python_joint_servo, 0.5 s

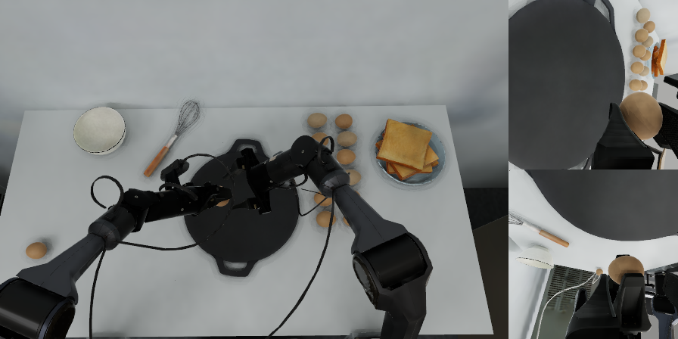R joints 22 115 -85 52 61 68, 345 5 140, -10 72 -68, -95 -27 -14, 63. L joints -21 100 -53 -81 33 32, 341 38 117, 30 -70 -65, 8 -66 75, 41. Camera 67 -48 985, 36 1 -93, -2 -100 -1
right.servo_j([0.379, 2.005, -1.484, 0.900, 1.061, 1.185])
right.gripper.move(0.063)
left.servo_j([-0.360, 1.748, -0.931, -1.412, 0.573, 0.557])
left.gripper.move(0.041)

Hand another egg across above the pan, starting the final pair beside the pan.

right.servo_j([0.419, 2.037, -1.483, 0.923, 1.014, 1.175])
right.gripper.move(0.064)
left.servo_j([-0.361, 1.748, -0.931, -1.413, 0.571, 0.562])
left.gripper.move(0.036)
